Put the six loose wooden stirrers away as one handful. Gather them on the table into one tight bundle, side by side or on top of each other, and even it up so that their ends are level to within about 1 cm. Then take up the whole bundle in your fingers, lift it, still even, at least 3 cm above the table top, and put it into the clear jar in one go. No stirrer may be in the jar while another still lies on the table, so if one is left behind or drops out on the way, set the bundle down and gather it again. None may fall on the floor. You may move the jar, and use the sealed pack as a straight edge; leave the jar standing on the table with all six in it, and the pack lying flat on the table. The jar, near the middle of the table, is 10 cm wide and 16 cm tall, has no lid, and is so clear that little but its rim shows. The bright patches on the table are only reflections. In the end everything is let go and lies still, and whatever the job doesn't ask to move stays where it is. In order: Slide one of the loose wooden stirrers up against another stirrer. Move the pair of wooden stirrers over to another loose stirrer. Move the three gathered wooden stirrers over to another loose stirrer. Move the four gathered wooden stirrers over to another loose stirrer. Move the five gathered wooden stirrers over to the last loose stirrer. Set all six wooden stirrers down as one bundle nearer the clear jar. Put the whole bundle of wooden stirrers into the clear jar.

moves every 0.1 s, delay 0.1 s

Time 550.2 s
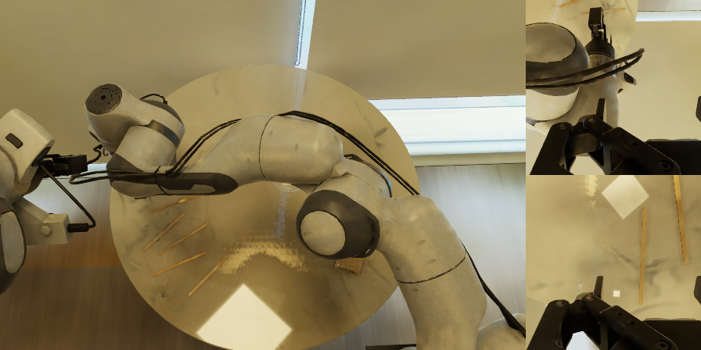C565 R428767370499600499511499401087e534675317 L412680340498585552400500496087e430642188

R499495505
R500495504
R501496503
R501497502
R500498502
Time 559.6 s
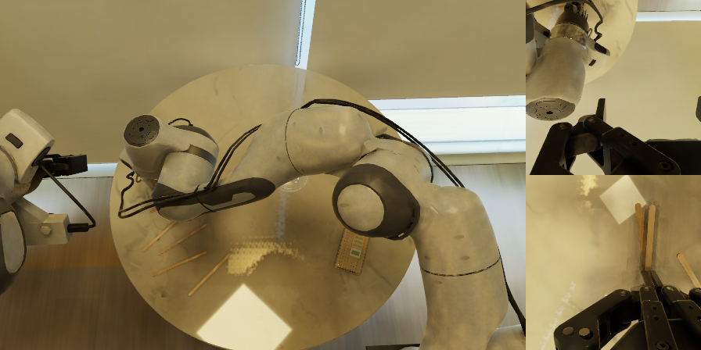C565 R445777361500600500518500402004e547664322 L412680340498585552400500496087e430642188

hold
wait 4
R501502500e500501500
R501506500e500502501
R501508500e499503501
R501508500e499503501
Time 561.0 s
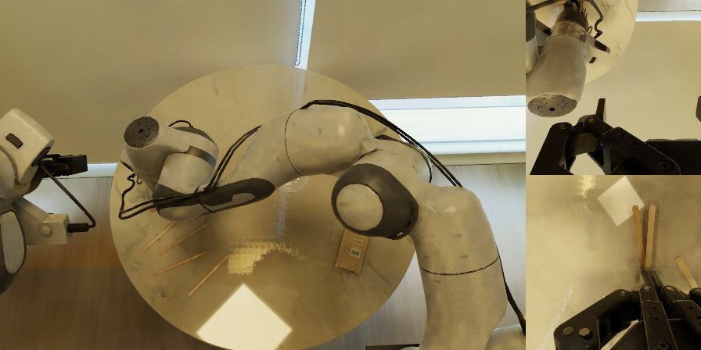C565 R445779360501600499518499402004e547665322 L412680340498585552400500496087e430642188

hold
hold
hold
R498500500
hold
hold
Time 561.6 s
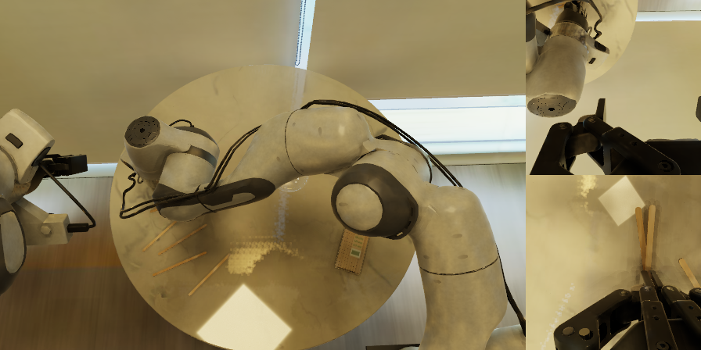C565 R445779361500600500517499402004e547665322 L412680340498585552400500496087e430642188

hold
hold
hold
hold
R501500500500500500516
R501501500500500500516
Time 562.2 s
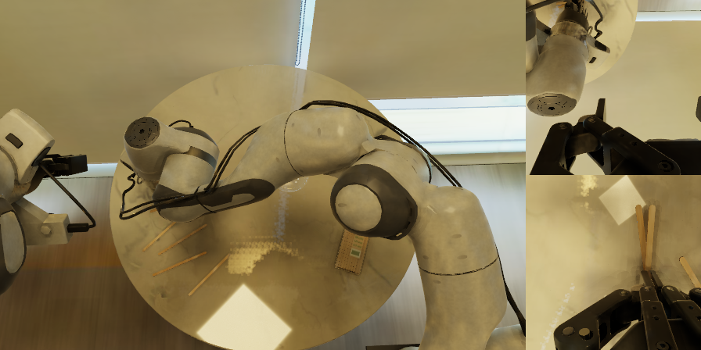C565 R445779361500600500518500402005e547665322 L412680340498585552400500496087e430642188

R501502500500500500515
R500503499500500500506
R500504499
R500504499
R500505499
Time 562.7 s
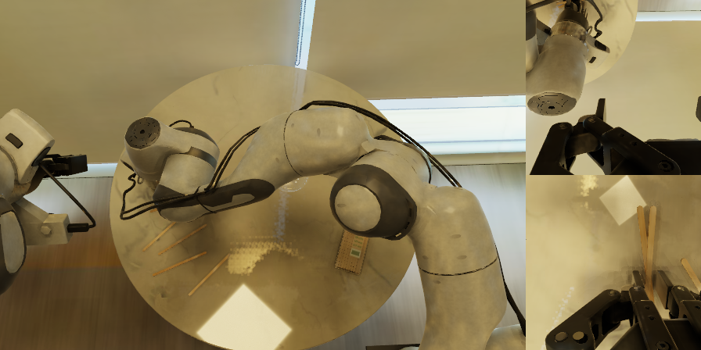C565 R445780361500600500518500402020e547665322 L412680340498585552400500496087e430642188

R499506499
R499506499
R499507499
R499507499500500500487
R499507499500500500487
R500506498500500500489
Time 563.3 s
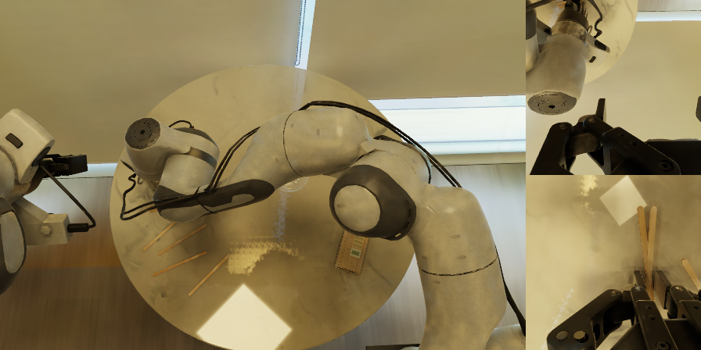C565 R445780361500600500518500402007e547665322 L412680340498585552400500496087e430642188

R500506499
R501506499499500500493
R501505499499500500493
R501504499499500500493
R500503499499500500495
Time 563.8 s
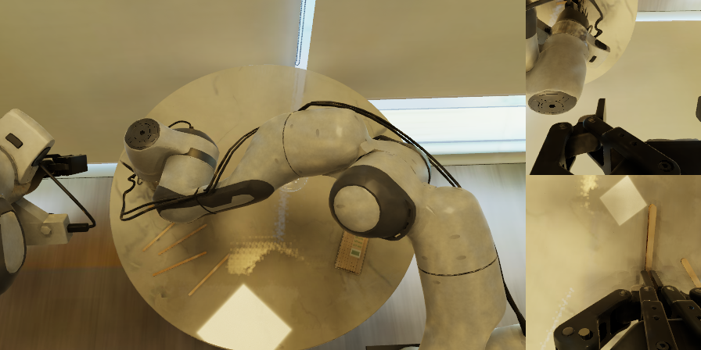C565 R445780361500600500518500402004e546665322 L412680340498585552400500496087e430642188

R500494499499495500495
R500485499499490500495
R497478488499485500495
R494472478499483500495
R493474465499482499495
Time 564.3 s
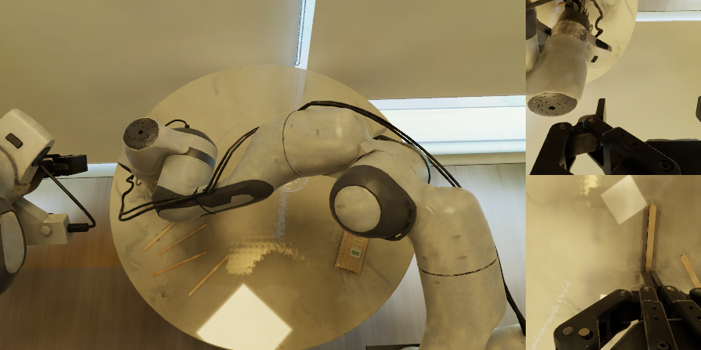C565 R442777359499600500527501404004e546664321 L412680340498585552400500496087e430642188

R496480458499483498495
R499486458500485497495
R502491463500486497495
R503493470500486497495
R503493476500487498495
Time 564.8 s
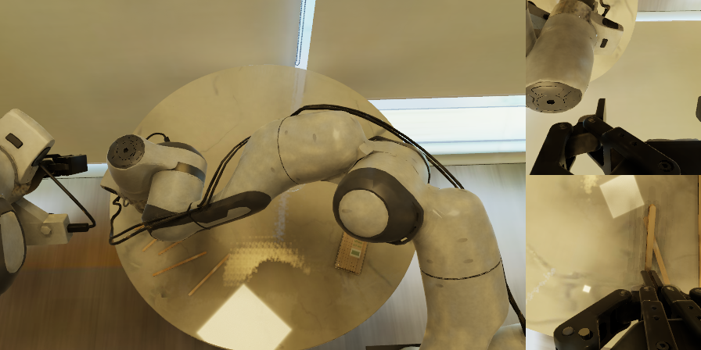C565 R438774346498600499541500409004e546661319 L412680340498585552400500496087e430642188

R504493483501489498495
R505497490501489498495
R506499495501489498495
R506502498500489499495
R505504499500489499495
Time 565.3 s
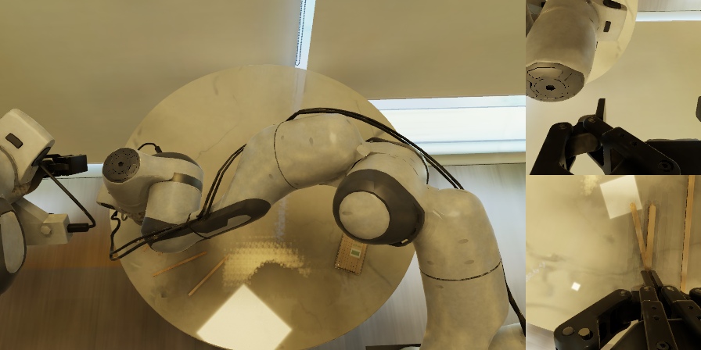C565 R438775341499600500551500414004e545660318 L412680340498585552400500496087e430642188

R504503499500492499495
R504503500500494499495
R503504500499496500495
R503505500499496500495
R502506500499497500495
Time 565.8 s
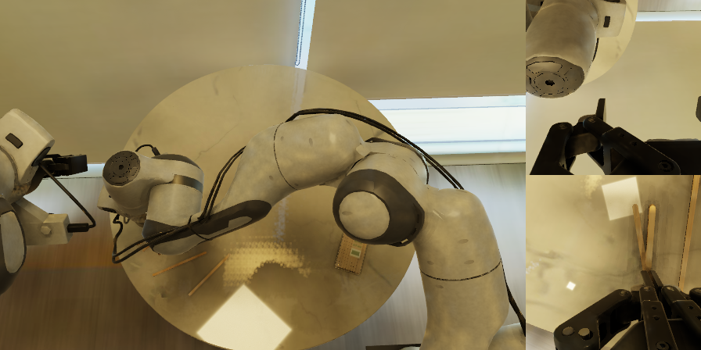C565 R439775341500600501555501417004e545660318 L412680340498585552400500496087e430642188

R501505500499497500495
R501503500499497500495
R500502500499497500495
hold
hold
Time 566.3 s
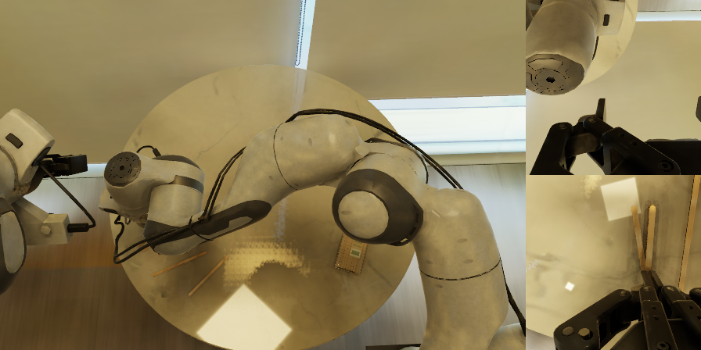C565 R439776341501600500556500417004e545661319 L412680340498585552400500496087e430642188

hold
hold
hold
hold
hold
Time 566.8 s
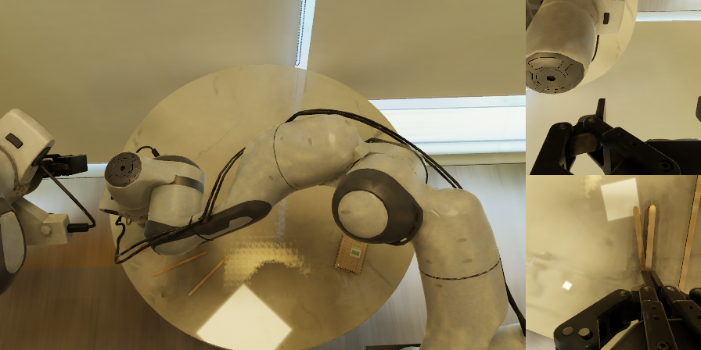C565 R439777341501600500558500418004e545661319 L412680340498585552400500496087e430642188

hold
hold
hold
hold
hold
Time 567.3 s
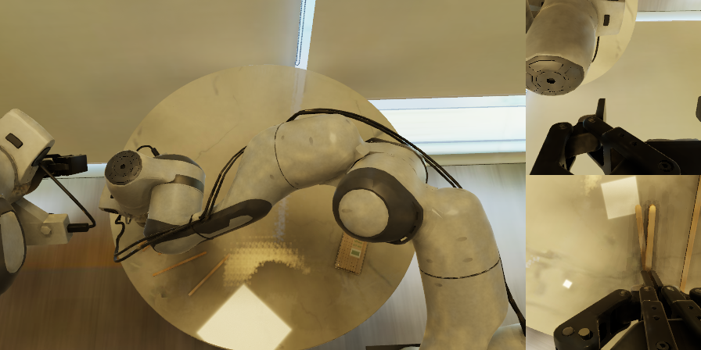C565 R439777341500600500558500418004e545662319 L412680340498585552400500496087e430642188

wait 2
R502502501e500500500
R503507502e499502501
R503509502e499503501
R502508502e499503501
R501506502
R500504503
R500502503
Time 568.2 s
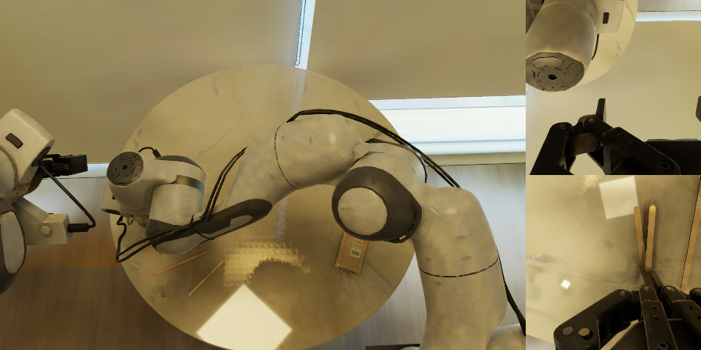C565 R439779341500600499558499418004e545663320 L412680340498585552400500496087e430642188

R500501503
R501501502
R501501502
hold
hold
hold
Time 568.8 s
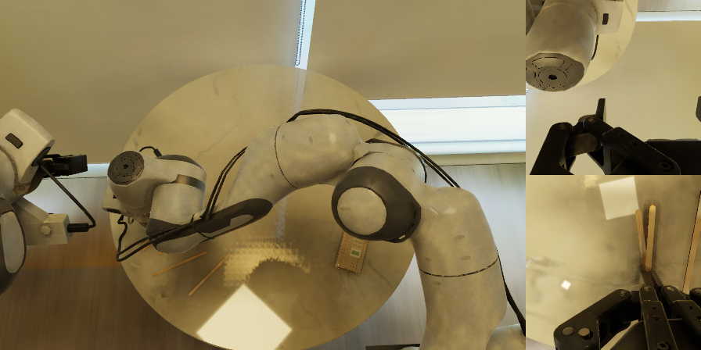C565 R440779342501600499557499418004e545663320 L412680340498585552400500496087e430642188

hold
hold
hold
hold
hold
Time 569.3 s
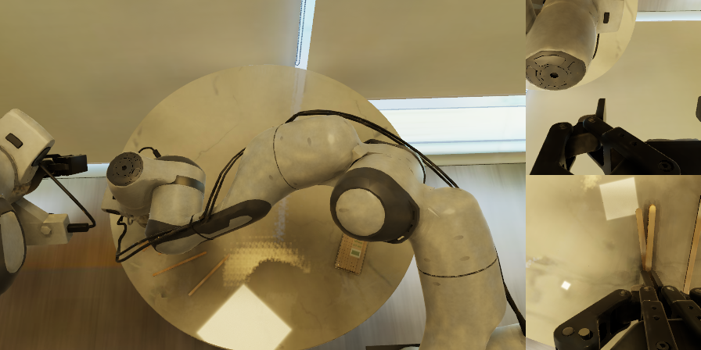C565 R439779342501600499558499418004e545663320 L412680340498585552400500496087e430642188

hold
hold
R500499499e501498499
R499499498e500498499
R498499497e500499499
R499499497e500499499
R499500498
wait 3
R501500500500500500516
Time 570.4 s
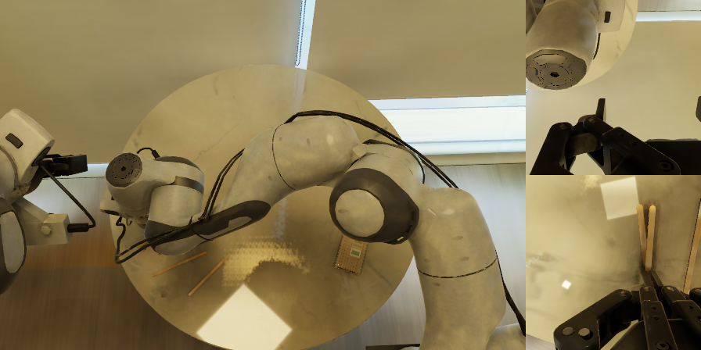C565 R439779341500600500558499419004e545663320 L412680340498585552400500496087e430642188

R500501500500500500516
R501502500500500500515
R501503500500500500506
R500505500
R500506499
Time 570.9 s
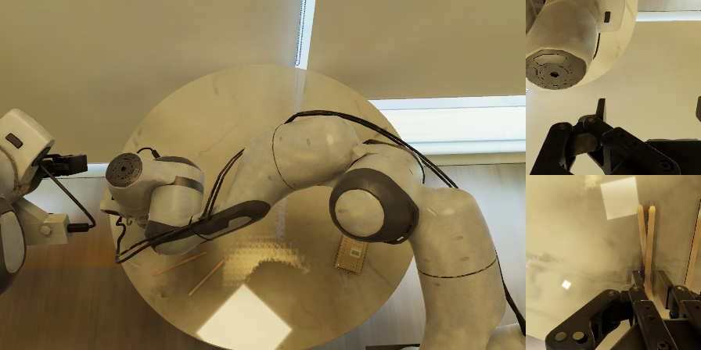C565 R439779341501600500558499419020e544663320 L412680340498585552400500496087e430642188

R500507499
R499507499
R499507498
R498506498
R498506498500501501486
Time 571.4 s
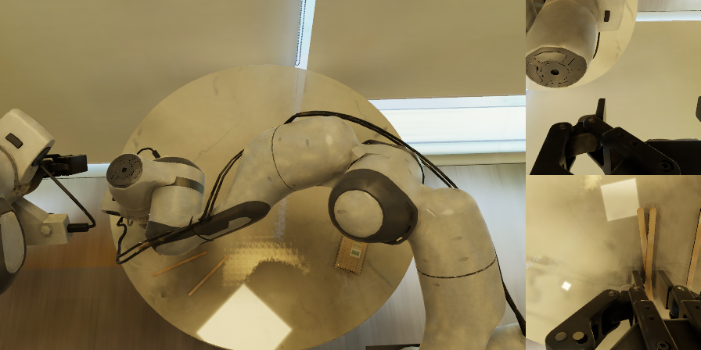C565 R439780342501600500558500419020e544663320 L412680340498585552400500496087e430642188

R498507498500501501486
R499507498500501501489
R500508498
R500507498499501500493
R500507497499501500493
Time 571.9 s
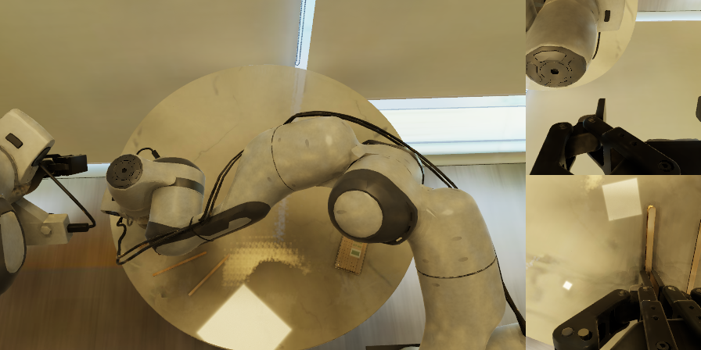C565 R439780342500600501558500419006e544663320 L412680340498585552400500496087e430642188

R500506497499501500493
R500505497499501500495
R500496497499504500495
R500487497499506500495
R512481492499509500495
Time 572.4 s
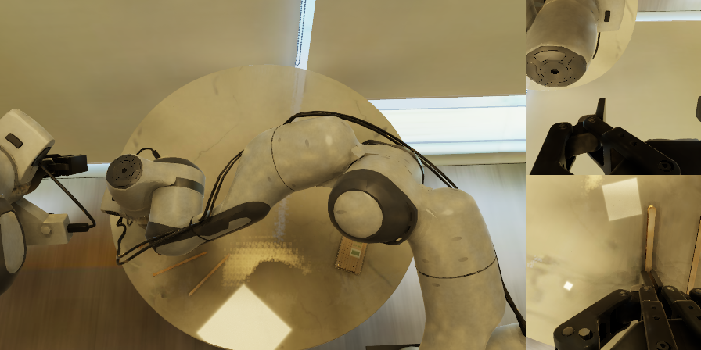C565 R439780342500600501556500417005e545663319 L412680340498585552400500496087e430642188

R522476488499509500495
R524476487499507500495
R529478486499507500495
R530482485498507500495
R529485484498506500495
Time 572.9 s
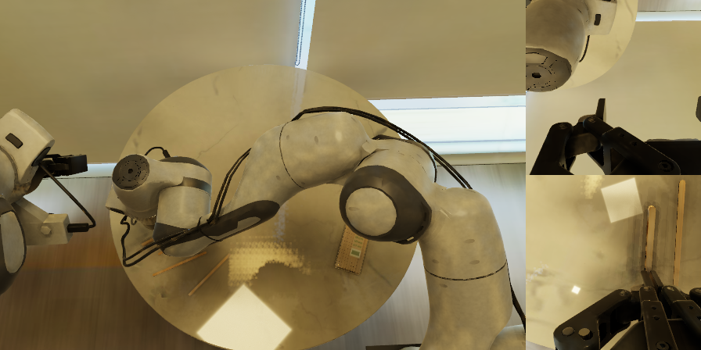C565 R443777341500600502550501413005e548658319 L412680340498585552400500496087e430642188

R526486484498505500495
R520487486498504500495
R513491488498505500495
R508494490498505500495
R505497491498506501495
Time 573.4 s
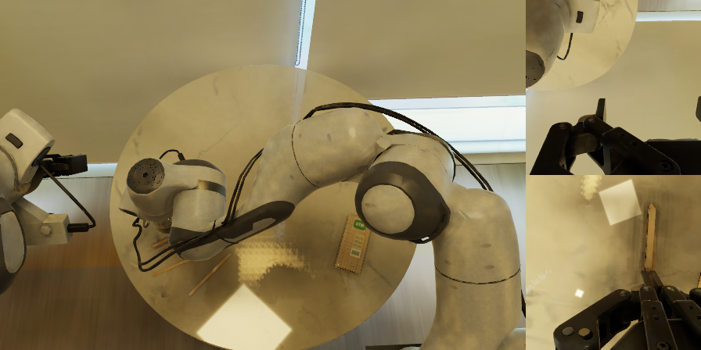C565 R450776338501600502545501411005e552654318 L412680340498585552400500496087e430642188

R504499493498506501495
R504499495498505500495
R504498497498503500495
R502498497
R501498497
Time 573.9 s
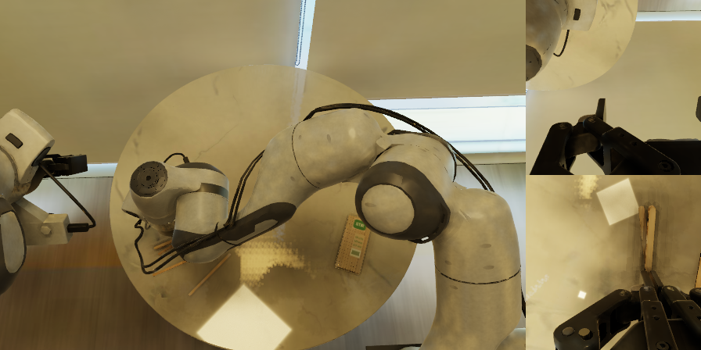C565 R451778337501600501541501409005e552654319 L412680340498585552400500496087e430642188

R500498496
R500497496
R499497496
R499496496
R499496496
R499496496
R500496496
R500496497
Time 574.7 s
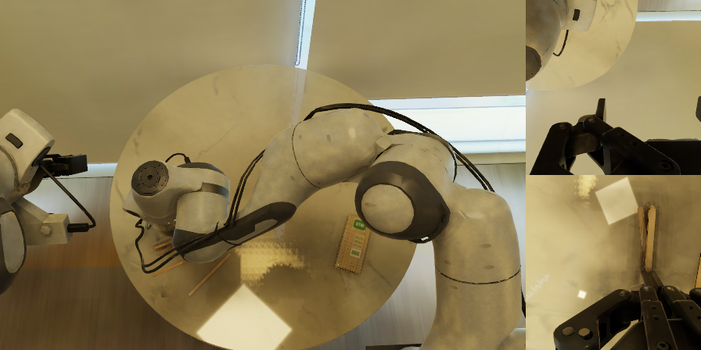C565 R451778337500600500540500408005e552654319 L412680340498585552400500496087e430642188

R500497498
R500497499
R501497499
R501497500
R502498500
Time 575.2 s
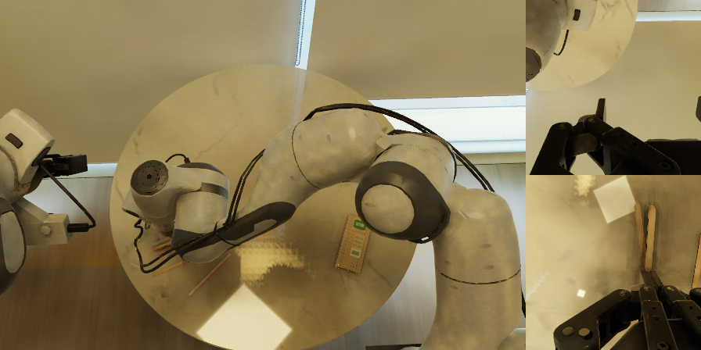C565 R450777336500600499540499408005e553654318 L412680340498585552400500496087e430642188

R503499501
R503500500
R502500500
hold
hold
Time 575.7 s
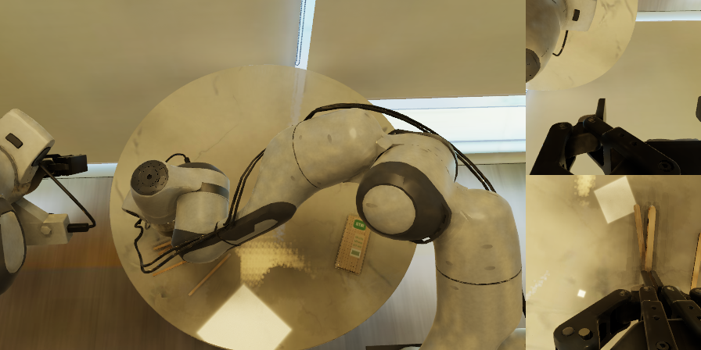C565 R451777336500600500540500408005e553653318 L412680340498585552400500496087e430642188

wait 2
R501502501e500501500
R502506502e499503501
R502508502e499504502
R501507502e499504502
R500507502
R499506502
R499506503
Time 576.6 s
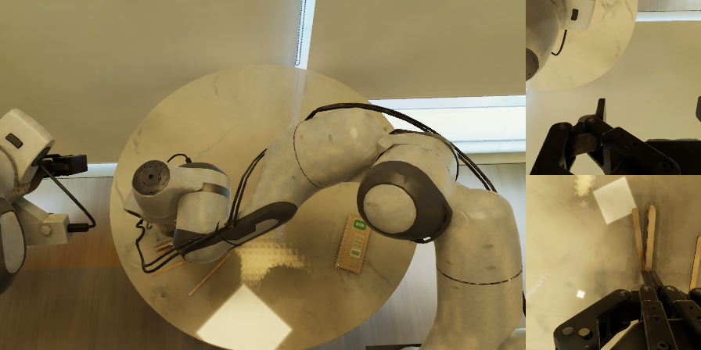C565 R452778336500600499540499408005e553653318 L412680340498585552400500496087e430642188

R499506503
R499506503
R498506503
R498505502
R496504501
R496503500
R495502501
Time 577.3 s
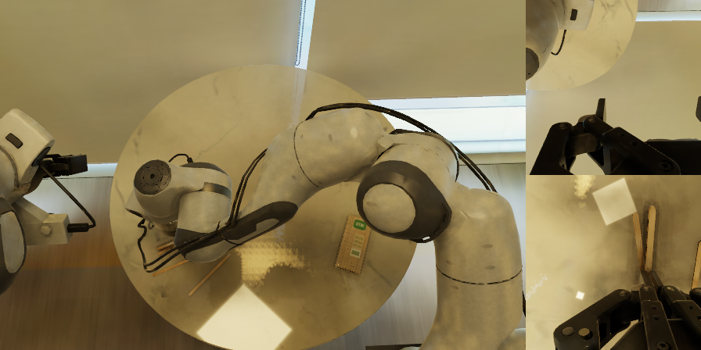C565 R452779337501600499540499408005e553654319 L412680340498585552400500496087e430642188

R496502502
R496501502
R497500503
R498500502
hold
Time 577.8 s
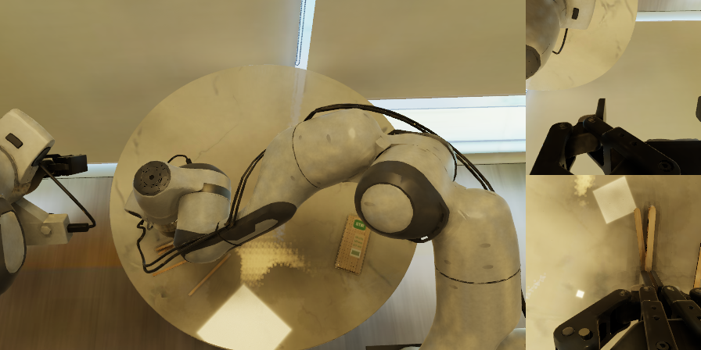C565 R451779337500600499540499408005e553654319 L412680340498585552400500496087e430642188

hold
hold
hold
hold
R500500500500500500516
R500501500500500500516
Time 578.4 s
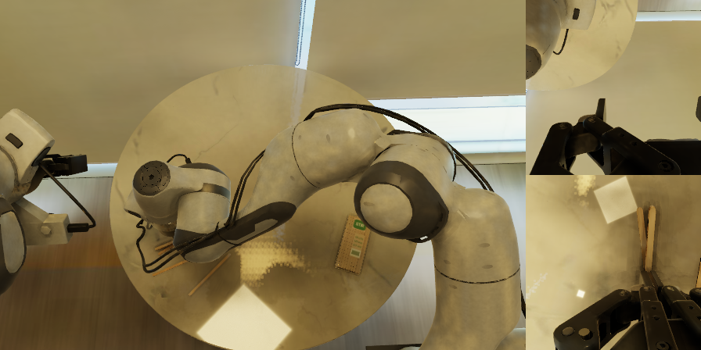C565 R451779337500600499540499408005e552654319 L412680340498585552400500496087e430642188

R500502500500500500515
R500504500500500500506
R500504500
R499505500
R499504500
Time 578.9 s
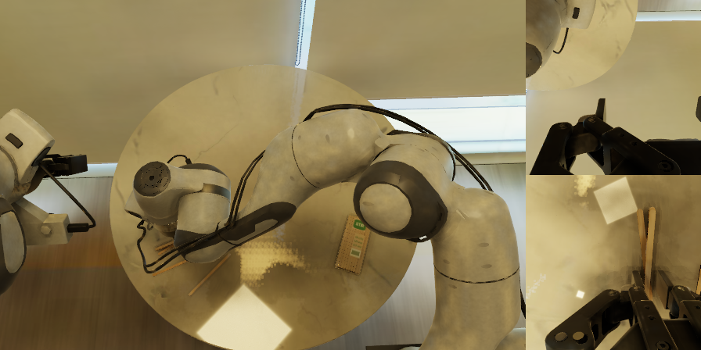C565 R452780337500600499541499409020e552655319 L412680340498585552400500496087e430642188

R499505500
R499505500
R499506500
R499506499500501500486
R499506499500501500486
R500507499500501500489
R501504499
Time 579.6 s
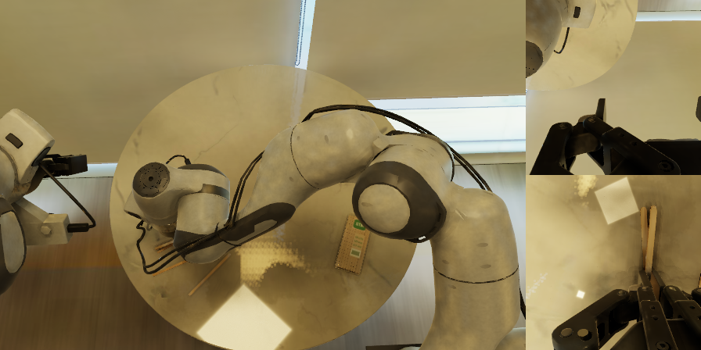C565 R451780337500600500541500409007e552655319 L412680340498585552400500496087e430642188

R501504499500501500493
R501504499500501500493
R501502499500501500493
R501501499500501500495
R501493499500503500495
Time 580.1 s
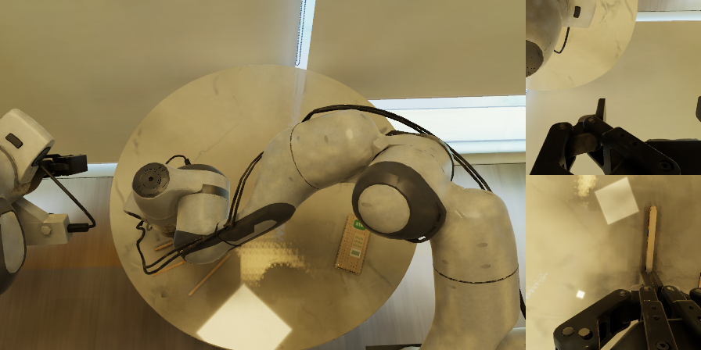C565 R451780337500600500541500409005e552655319 L412680340498585552400500496087e430642188

R501484499500505500495
R501477491500507500495
R501472481500508500495
R502473468499509500495
R506478461499508499495
R510483462499507498495
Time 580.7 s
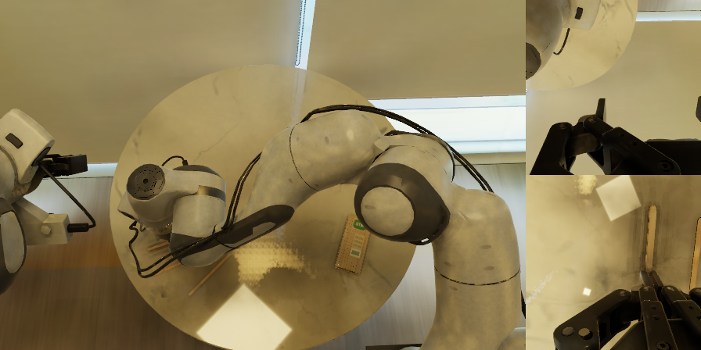C565 R448776334498600501536501407005e552653318 L412680340498585552400500496087e430642188

R512488465499507498495
R511490470499507498495
R510491474499507499495
R509491481499506499495
R509494487499505499495
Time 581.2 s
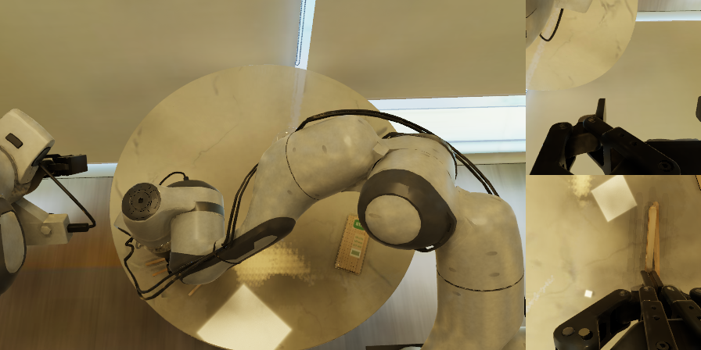C565 R448774324499600500530501405005e551650315 L412680340498585552400500496087e430642188

R509497491499505499495
R509500492499506499495
R508503493499506499495
R508503494500505499495
R507502494500504499495
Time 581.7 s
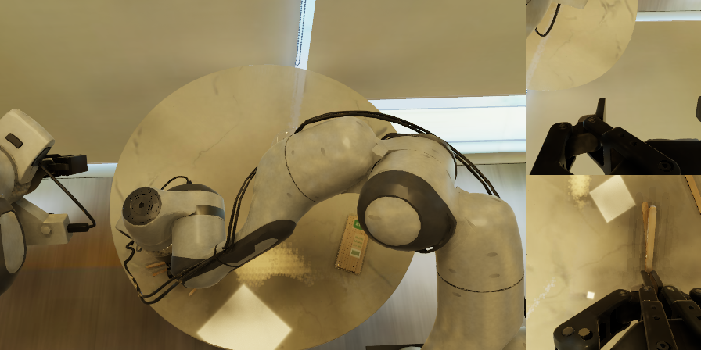C565 R449776323500600500526500404005e551649314 L412680340498585552400500496087e430642188

R506501494
R506501495
R506500496
R506500496
R505499496
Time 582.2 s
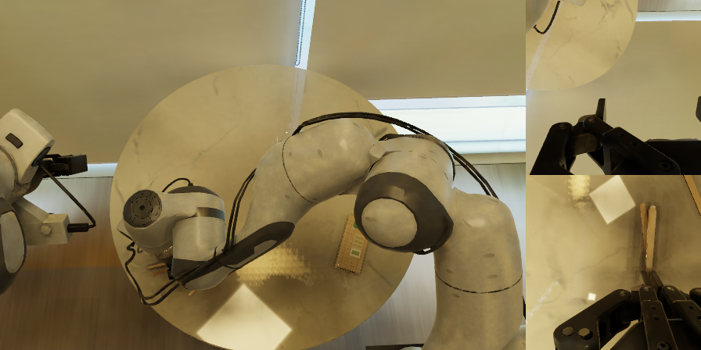C565 R449777322500600500526500403005e550649314 L412680340498585552400500496087e430642188

R505498495
R505498495
R505498495
R505498496
R505497498
R504496499
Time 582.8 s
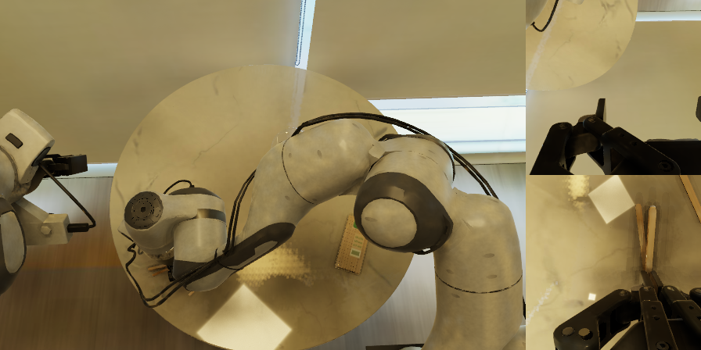C565 R450777321500600500524500403005e550649314 L412680340498585552400500496087e430642188

R503496500
R502496500
R502498500
hold
hold
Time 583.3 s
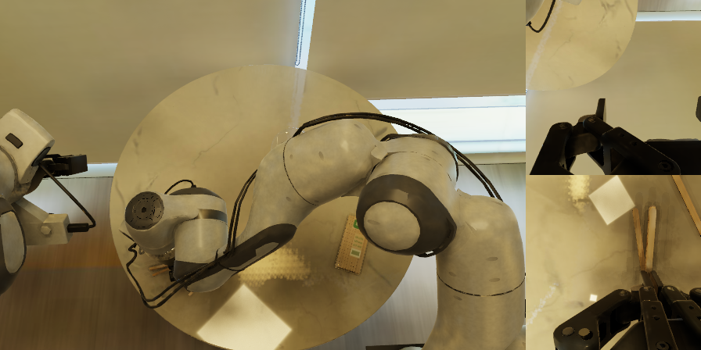C565 R451776321500600500524500403005e550648313 L412680340498585552400500496087e430642188

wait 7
R498503500e500503503
R498508501e498506504
R498511501e497508505
R498511501e497508504
R497509500
R496507500
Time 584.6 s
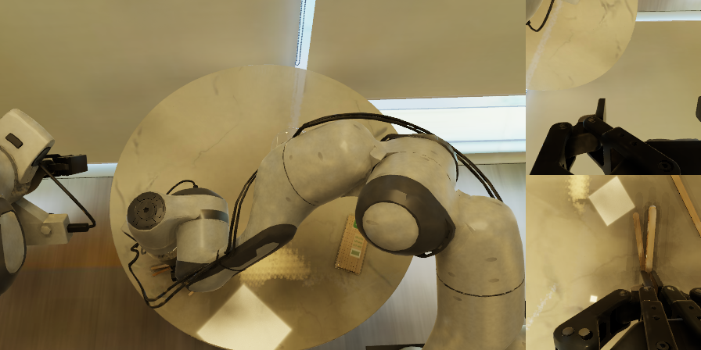C565 R452778322501600500523500403005e550648313 L412680340498585552400500496087e430642188

R496505500
R496505501
R496504501
R496503502
R497502503
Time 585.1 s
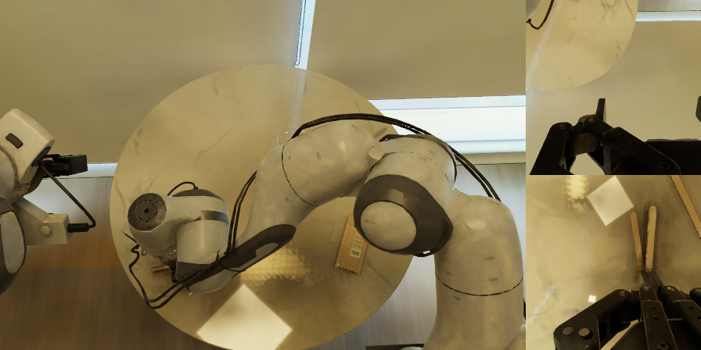C565 R451779321501600499523499403005e550649313 L412680340498585552400500496087e430642188

R498501503
R499500503
hold
hold
hold
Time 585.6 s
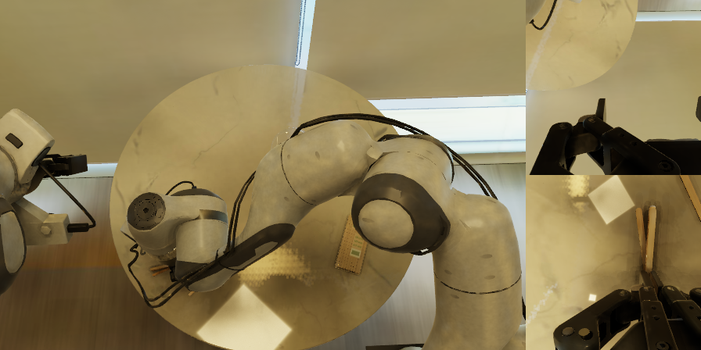C565 R450779322500600500524500403005e550650314 L412680340498585552400500496087e430642188

hold
hold
R501500499500500500516
R501501499500500500516
R501503499500500500515
R501504499500500500506
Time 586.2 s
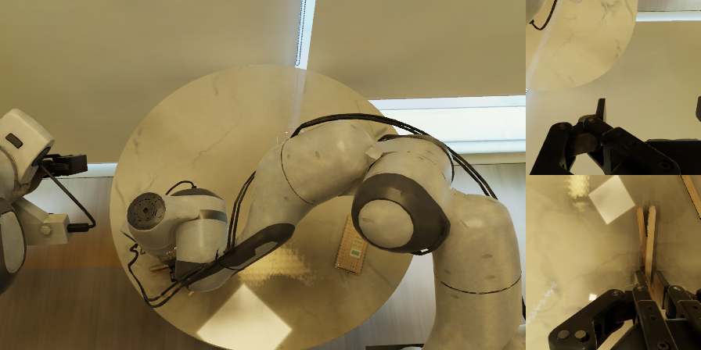C565 R450779322500600500524500403021e550650314 L412680340498585552400500496087e430642188

R501505499
R501506499
R500506499
R499506499
R499505499
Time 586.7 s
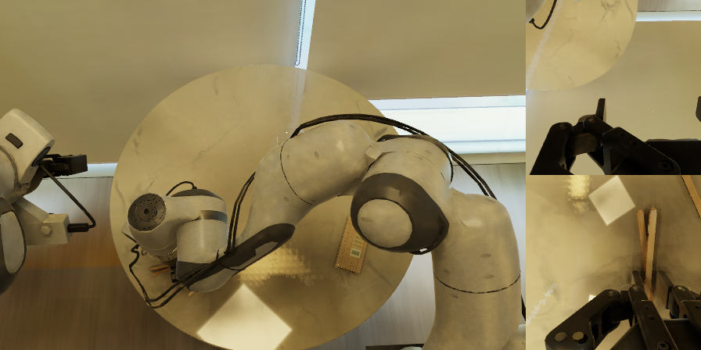C565 R451780322501600500524500403021e549650314 L412680340498585552400500496087e430642188

R499506499
R499506499500501500486
R499506499500501500486
R500505499499501500489
R500500500500500500500
hold
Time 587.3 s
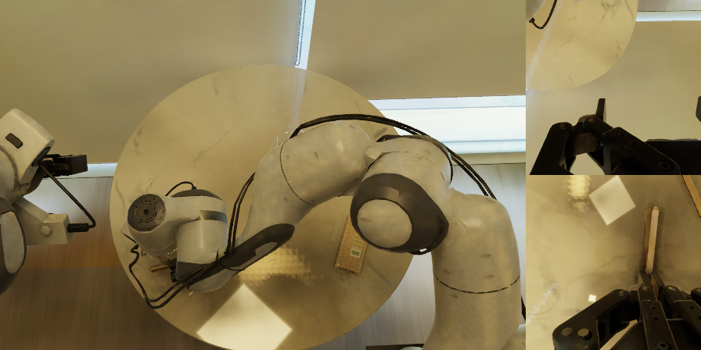C565 R451780322500600500525500403007e549650314 L412680340498585552400500496087e430642188

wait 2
R500502500
R500504500499501501500
R500504500
R500504500
R500503500499501501493
R500503500499501501493
R500503500499501500494
R500502499499501500495
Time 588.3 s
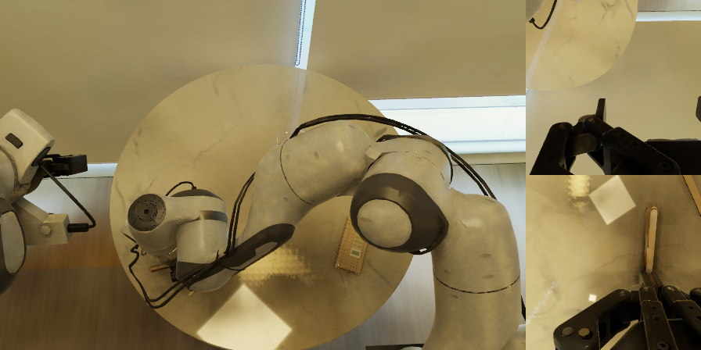C565 R451780322500600500525500403005e550650314 L412680340498585552400500496087e430642188

R500494499499496500495
R500487499499491500495
R510480495499487500495
R520473491499484500495
R535475485500484500495
R546478483501484499495
R548482483502486498495
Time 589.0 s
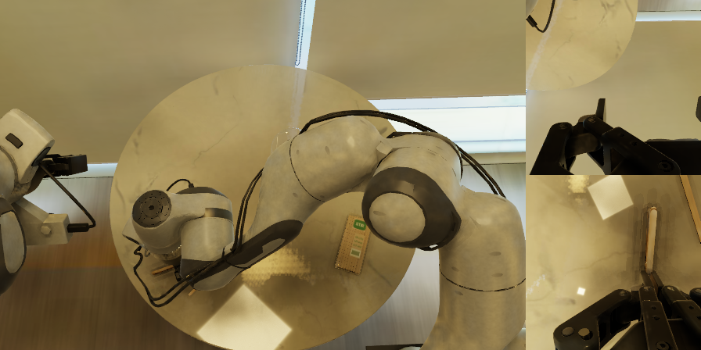C565 R454776320498600498538498407005e554648315 L412680340498585552400500496087e430642188

R545485484502486498495
R539487486503487499495
R533488489503488499495
R527489492503490499495
R520493495503490499495
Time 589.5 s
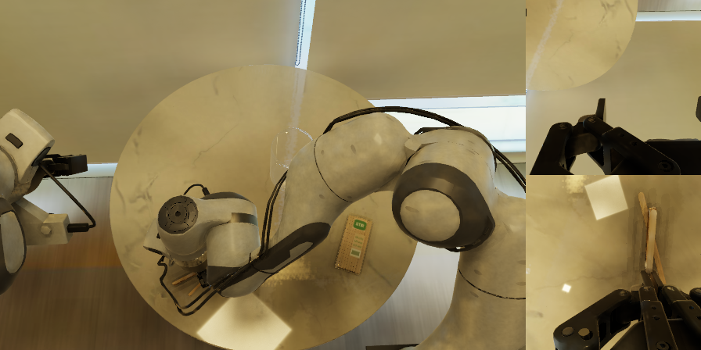C565 R465775316499600497548498412005e561642314 L412680340498585552400500496087e430642188

R514496497503490499495
R510499498503489499495
R508501499503489500495
R506500500502491500495
R505500500502494500495
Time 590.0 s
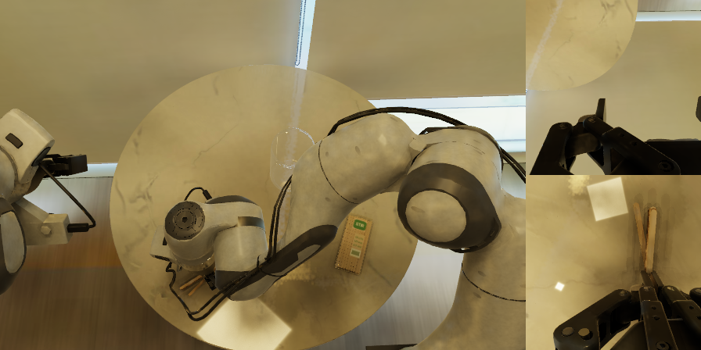C565 R468776315500600499556499417005e563641313 L412680340498585552400500496087e430642188

R505500500501495500495
R504501500501496500495
R503502499501496500495
R503501499501497500495
R502500498501497500495
